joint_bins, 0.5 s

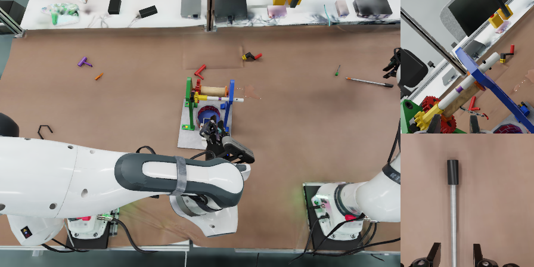R joints 8 40 -46 -98 37 121 53, 572 -848 104, 0 6 -100, -97 25 2, 36. L joints -56 9 -34 -124 80 100 -88, 249 -13 302, 95 -3 -30, -23 -71 -66, 31. Camera -10 28 930, 33 2 -94, 0 -100 -3

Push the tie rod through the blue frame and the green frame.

127 131 129 128 131 129 128 109 128 128 128 128 128 128 128 90
